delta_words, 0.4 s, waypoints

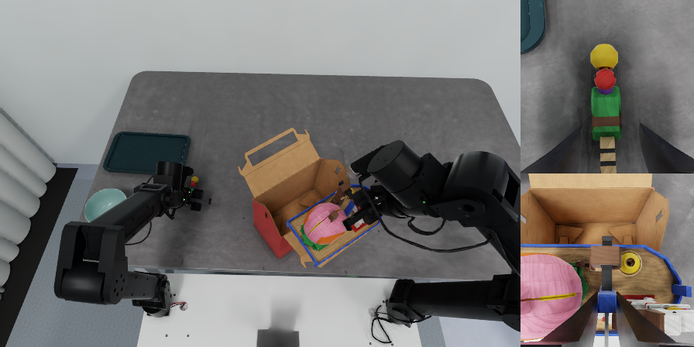R 189 553 282, -26 86 43, 85 -1 53, 12. L -220 845 442, 10 88 47, 98 -1 -20, 42. Camera 872, -1 85 53, 100 1 0

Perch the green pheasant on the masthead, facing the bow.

R left 35 down 4 away 44 tipnear 1 ccw 2 tipleft 1 close 12 L right 1 down 9 away 8 tipaway 1 tipleft 1 close 4
